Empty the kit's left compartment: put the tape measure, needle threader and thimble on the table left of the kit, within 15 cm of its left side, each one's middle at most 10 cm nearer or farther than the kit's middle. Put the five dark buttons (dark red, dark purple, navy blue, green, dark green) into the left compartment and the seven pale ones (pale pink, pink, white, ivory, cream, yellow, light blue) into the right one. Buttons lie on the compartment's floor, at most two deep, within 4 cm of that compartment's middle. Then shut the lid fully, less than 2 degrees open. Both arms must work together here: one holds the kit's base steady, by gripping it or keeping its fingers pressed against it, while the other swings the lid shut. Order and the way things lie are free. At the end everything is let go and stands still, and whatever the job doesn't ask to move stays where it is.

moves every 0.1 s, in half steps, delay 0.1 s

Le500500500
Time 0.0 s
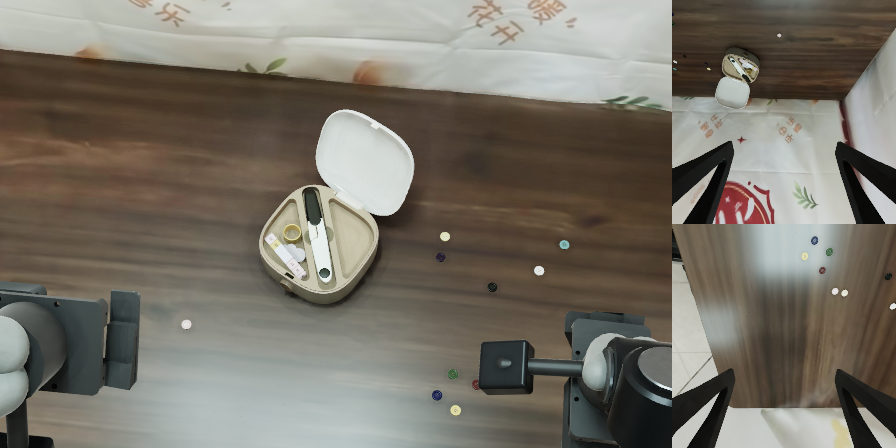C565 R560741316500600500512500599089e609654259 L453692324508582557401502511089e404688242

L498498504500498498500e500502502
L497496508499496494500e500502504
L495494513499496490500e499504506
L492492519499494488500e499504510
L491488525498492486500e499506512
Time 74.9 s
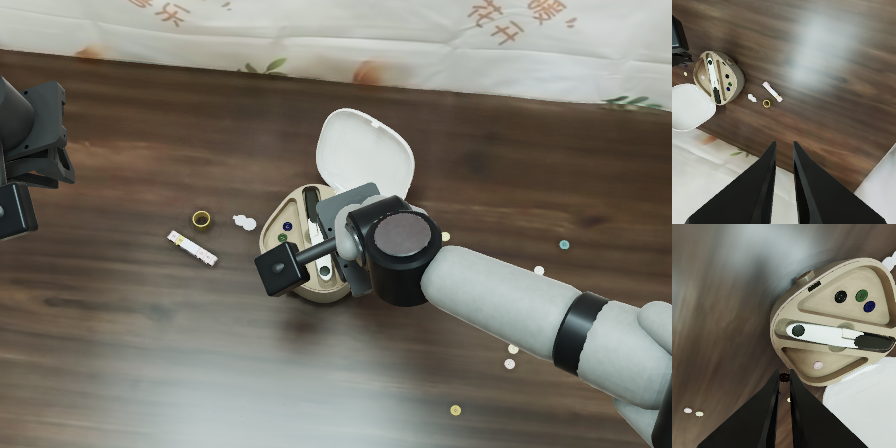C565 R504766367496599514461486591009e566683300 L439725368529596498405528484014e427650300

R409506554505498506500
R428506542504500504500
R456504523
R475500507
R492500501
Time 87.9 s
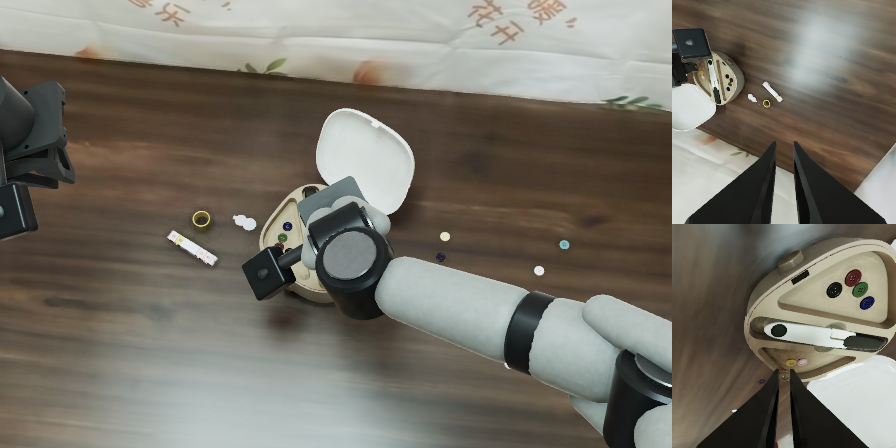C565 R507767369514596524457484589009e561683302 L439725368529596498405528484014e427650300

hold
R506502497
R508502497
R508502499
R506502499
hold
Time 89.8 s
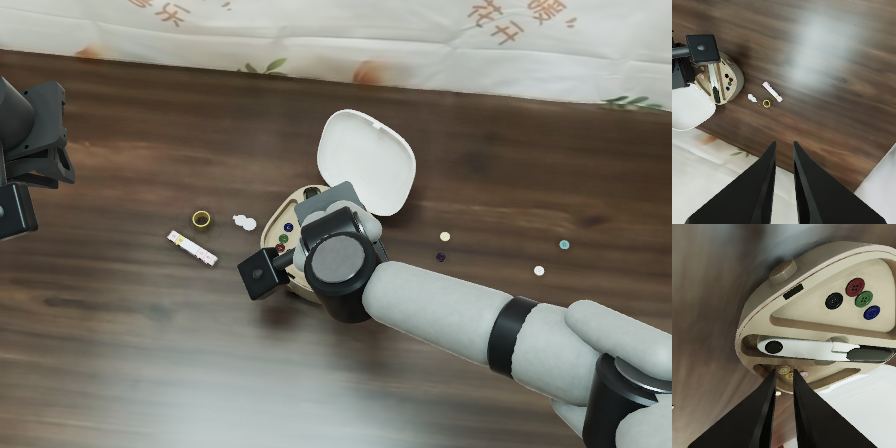C565 R508769368515596523459485590015e561684301 L439725368529596498405528484014e427650300

R528468481496500502500
R570484460490502505514
R596496443487502507514
R621504432483502508508
R631502427483502510500
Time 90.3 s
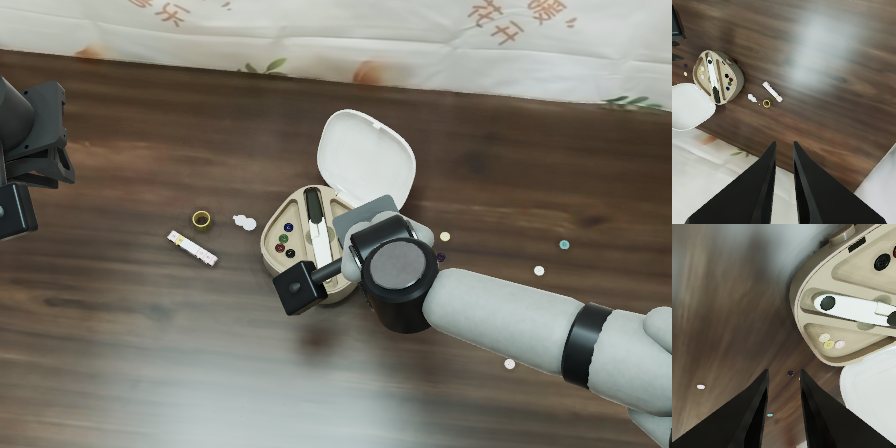C565 R523766357509599514461491592028e577679296 L439725368529596498405528484014e427650300

R625506428485502510500
R619510433485502510500
R593522446489502509500
R572532456491502507500
R533538470494500505500
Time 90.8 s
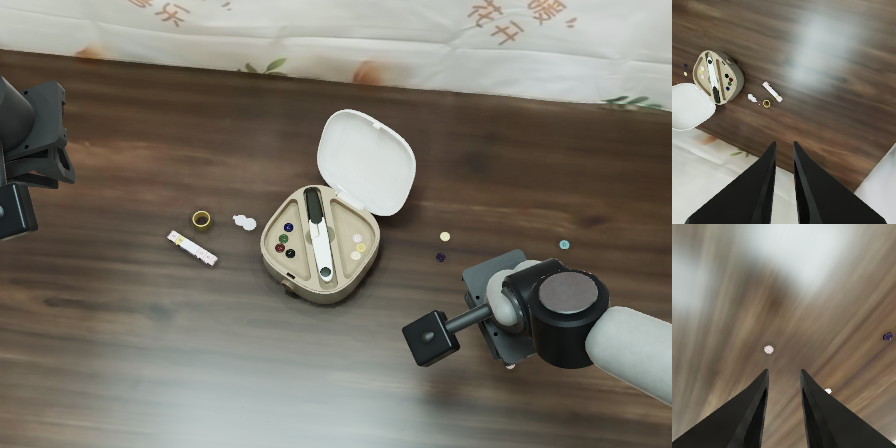C565 R550771341502600501463500593028e596673283 L439725368529596498405528484014e427650300

R509536487
R498524500
R494514503
R488504503
R490500505
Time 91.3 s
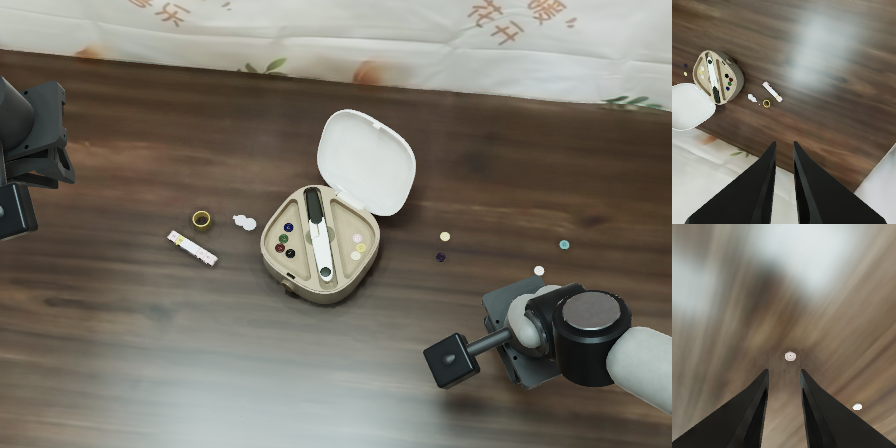C565 R552775339501600500463500593028e597675281 L439725368529596498405528484014e427650300

R492500505
R492500505
R492500505
R494500503
hold
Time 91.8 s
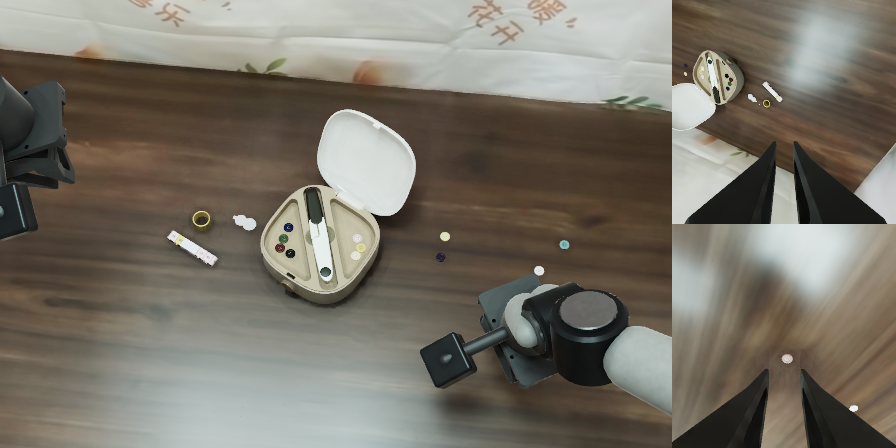C565 R551775340501600501463500593028e597675281 L439725368529596498405528484014e427650300

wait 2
R498508500
R498516500
R498526498
R498528498498500502500
R498520500
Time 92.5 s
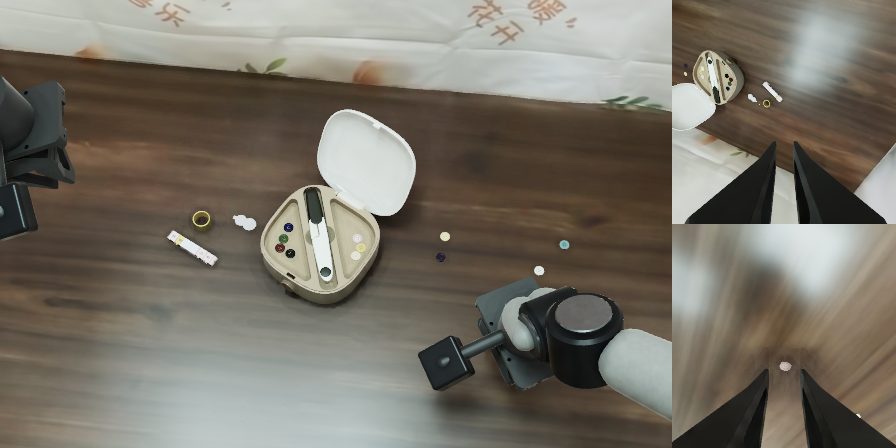C565 R551779340500600501462500593028e596677282 L439725368529596498405528484014e427650300

R498510500
R498504502
R498502502
R500502500500500500480
R500500500500500500480
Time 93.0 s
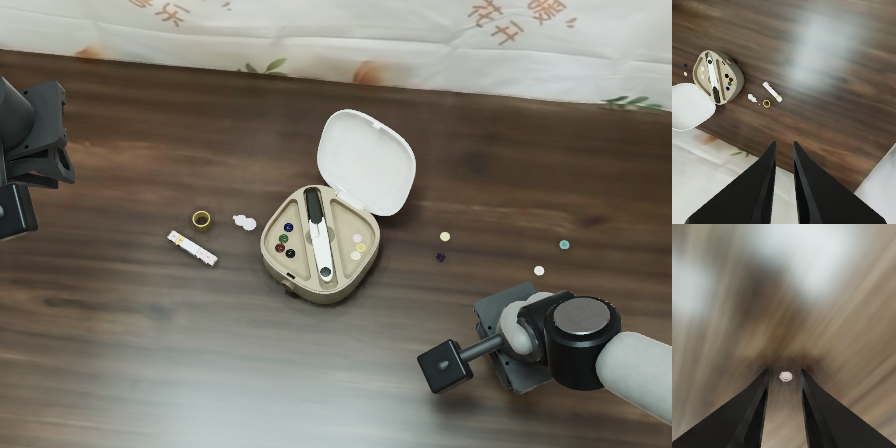C565 R550781340500600500462500593019e595679282 L439725368529596498405528484014e427650300

R500496500500500500490
R500496498
R500486498
R500476500
R476458517504500498500
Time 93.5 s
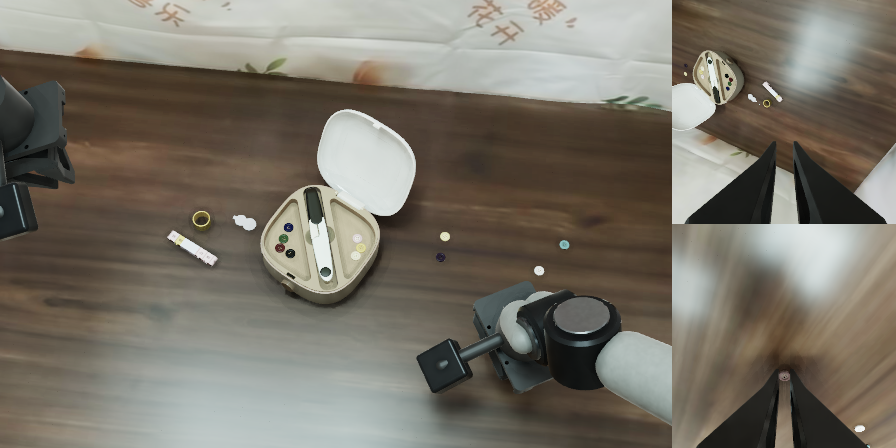C565 R549779340499600501461499592009e594678283 L439725368529596498405528484014e427650300

R459450531506502495500
R421450553511500493500
R393450568515496492500
R374464578517494490500
R378478584517498488500
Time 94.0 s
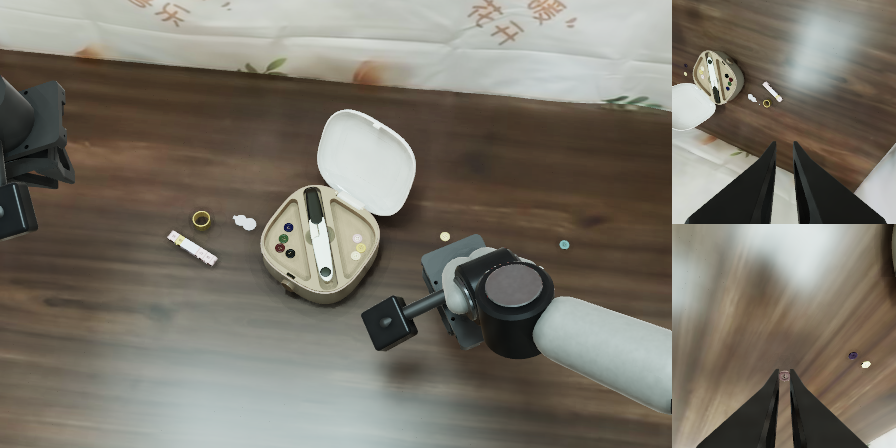C565 R532768355507599512462492592009e583679291 L439725368529596498405528484014e427650300

R382488577515498488500
R383492571513496491500
R409496552509498493500
R429498536508498497500
R464500516
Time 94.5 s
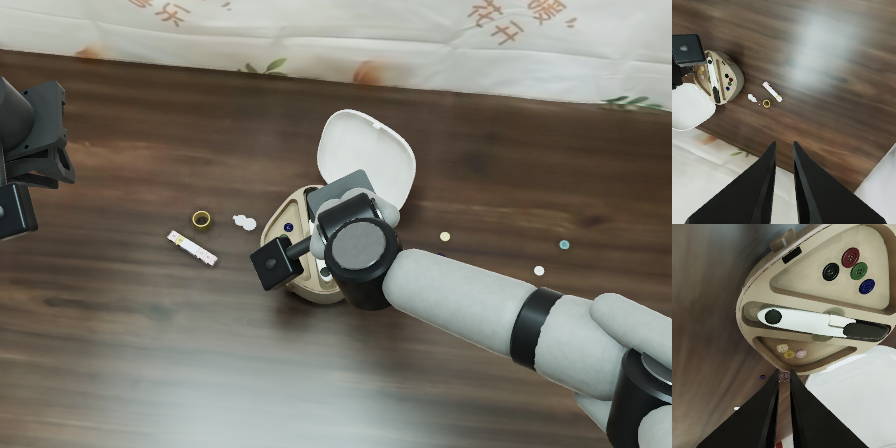C565 R508767371514596524458484589009e561683302 L439725368529596498405528484014e427650300

R490502505
hold
R506500499
hold
hold
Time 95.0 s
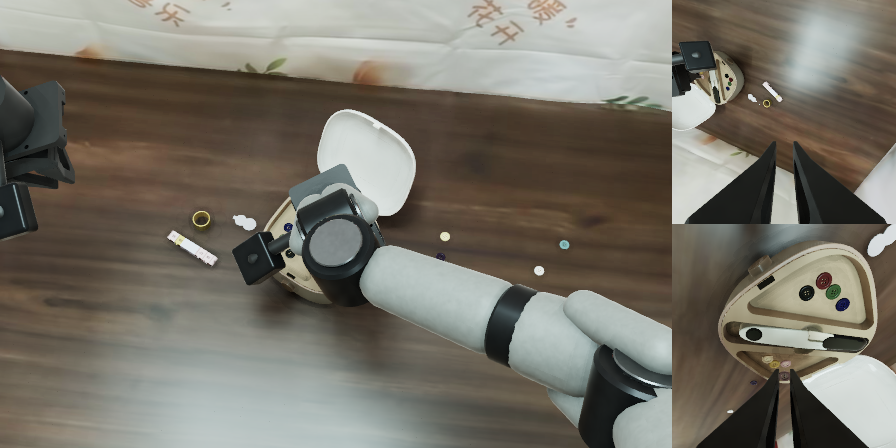C565 R507767372515596524459484590009e557684303 L439725368529596498405528484014e427650300

R502504498
R500508496
R497514494498502498500
R499518494
R498514496
R496510496
R496506498500500500507
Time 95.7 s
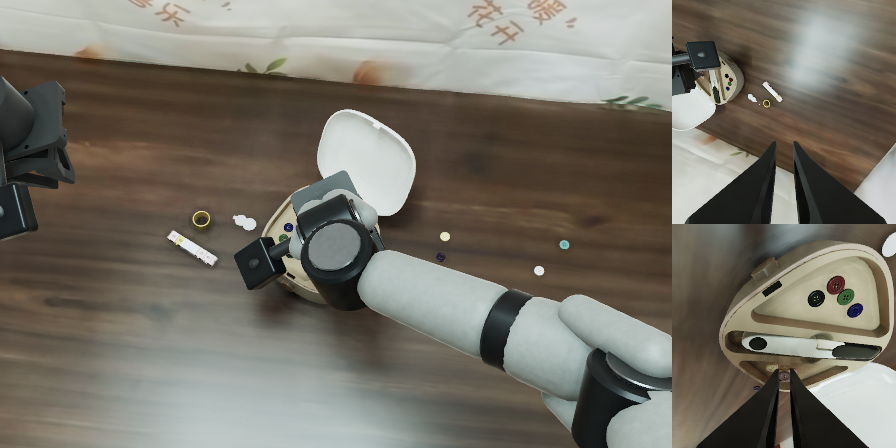C565 R508770371516596522460486590009e557685302 L439725368529596498405528484014e427650300

R498502500502500500507
R496494500502500500505
R496488500
R516482496498500502500
R534474494494500505500
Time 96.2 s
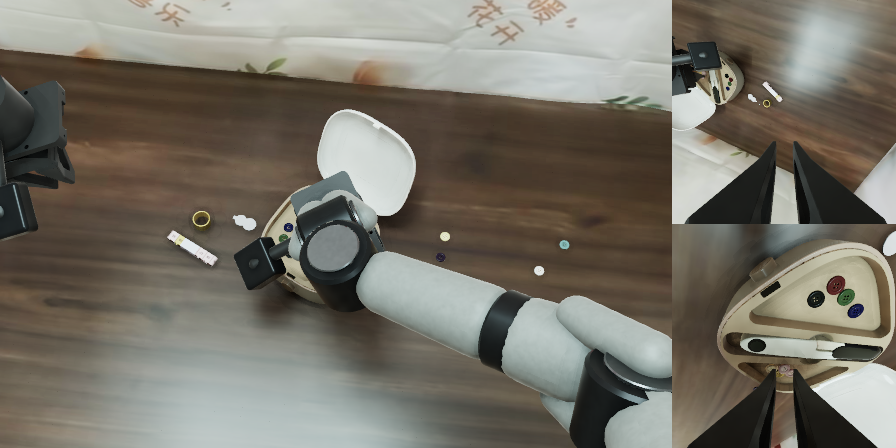C565 R507769371514596523459484590015e560684302 L439725368529596498405528484014e427650300

R586478495489502505514
R620484495487504506514
R648492492485504508508
R656498489483504510500
R654506489483504510500
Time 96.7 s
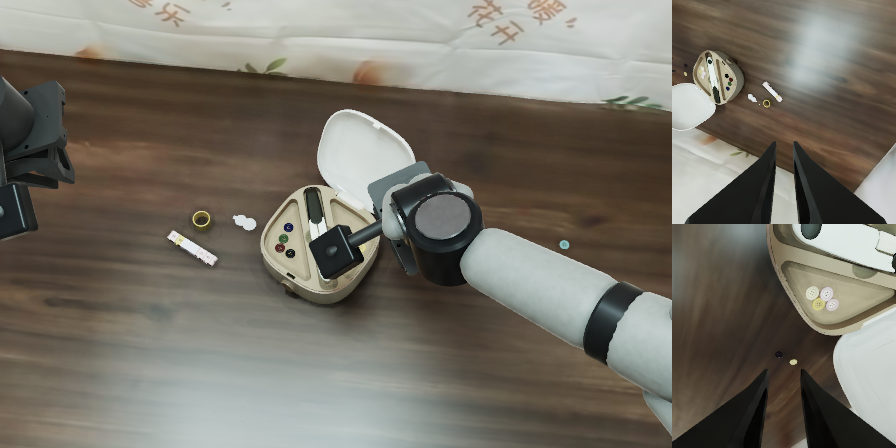C565 R533765369507599511460493592028e576679297 L439725368529596498405528484014e427650300

R648510490485504510500
R620524489487504507500
R601536489489504507500
R555546488490502505500
R521544490
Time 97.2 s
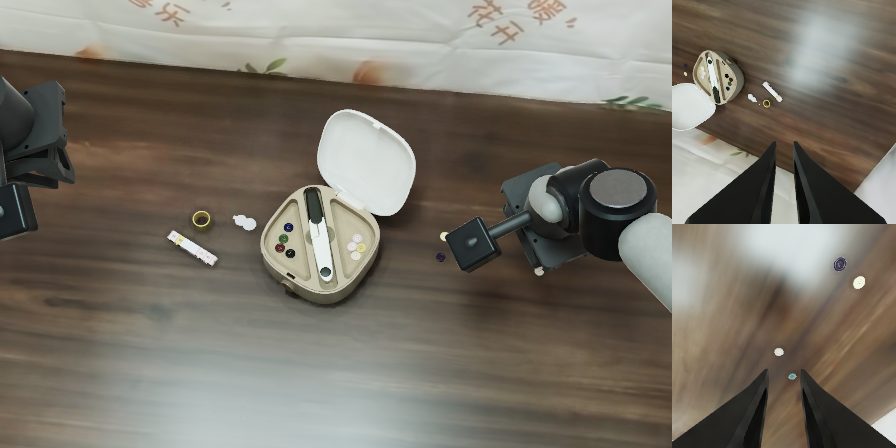C565 R561771367501600501463499593028e587677292 L439725368529596498405528484014e427650300

R498528496
R486514502
R490504503
R496502502
hold
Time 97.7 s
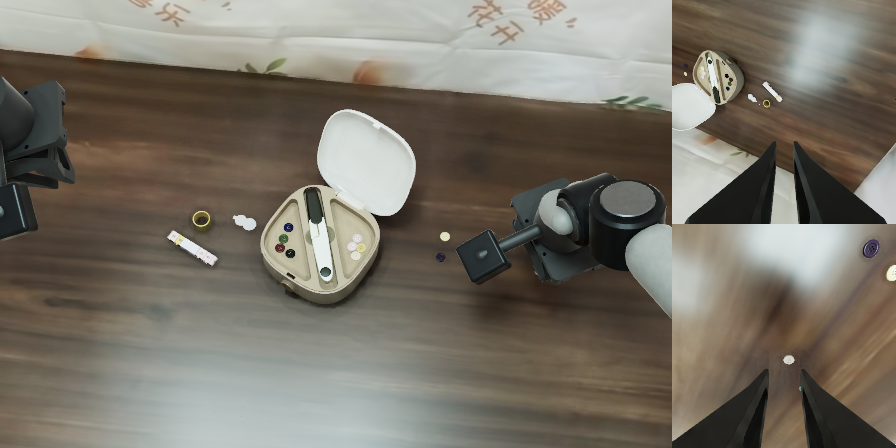C565 R561775367500600500463500593028e586680292 L439725368529596498405528484014e427650300

hold
R496508504
R497516506
R494526503502498502500
R492530501
R494524499
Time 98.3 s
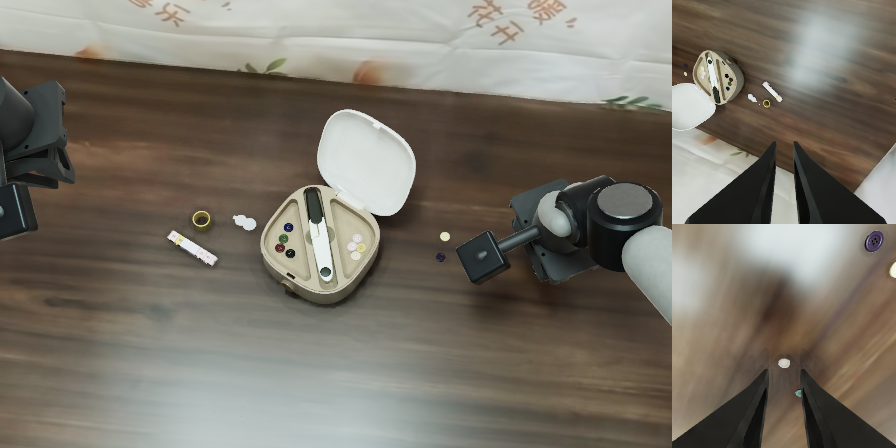C565 R561779368500600501462499593028e585682292 L439725368529596498405528484014e427650300

R494514499
R494506501
R496504500
R498504500500500500480
R498502500500500500480
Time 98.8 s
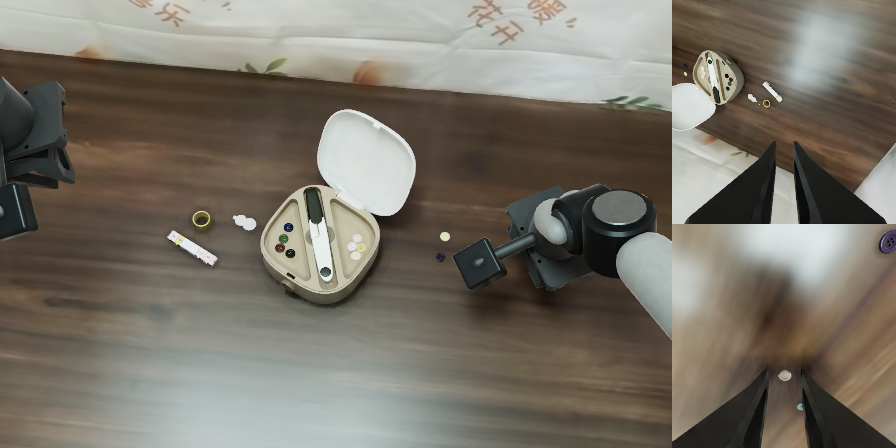C565 R561781367500600501462499593018e584683293 L439725368529596498405528484014e427650300

R496500500500500502491
hold
R496488500
R496476500
R468458503504500498500
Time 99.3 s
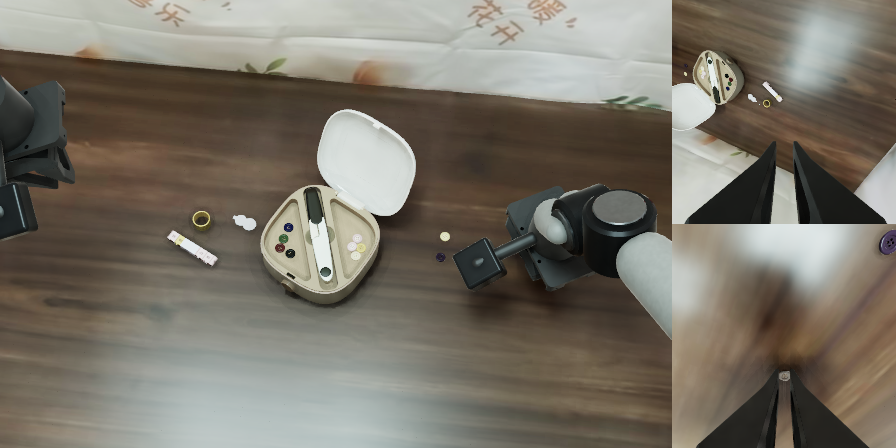C565 R559780367499600501462498592009e583683293 L439725368529596498405528484014e427650300

R451444507507500493500
R409438514509498493500
R383438517513498491500
R355450520515496490500
R339458520517494490500
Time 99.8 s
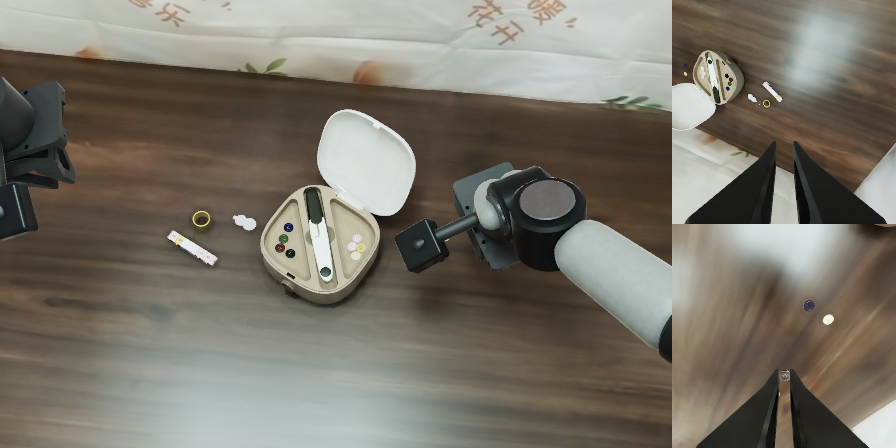C565 R539767371507599511463492592009e578680296 L439725368529596498405528484014e427650300

R349482519517496490500
R357502516515496490500
R395514512509498493500
R418520501505498493500
R458510501
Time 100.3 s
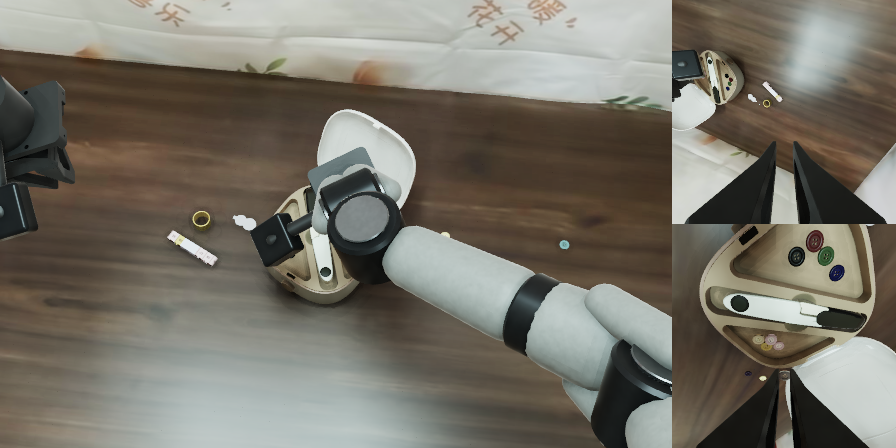C565 R508766376514596524459484590009e559683303 L439725368529596498405528484014e427650300

R486506498
hold
R510502499
R508502499
R506502497
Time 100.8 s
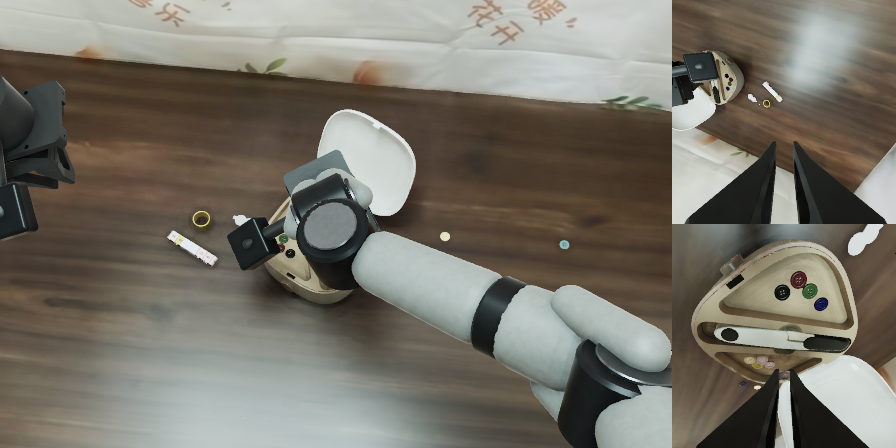C565 R506767376515596524459484590009e554684303 L439725368529596498405528484014e427650300

R504500498
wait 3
R502504500
R502508502
R500514502
R500518502
